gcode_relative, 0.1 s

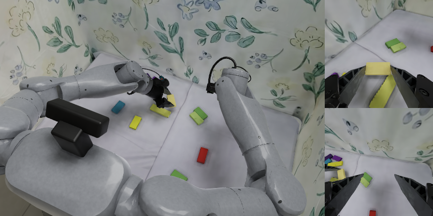R 553 -203 190, 53 7 -84, 15 -99 1, 78. L 532 8 48, 36 -54 -76, -83 -56 1, 58. Camera -103 -235 1032, 50 22 -84, 40 -92 0

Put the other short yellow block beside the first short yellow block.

T2 G91 G1 X-19.2 Y17.9 Z0.7 A-0.2 B-0.1 C-4.9 S47.2
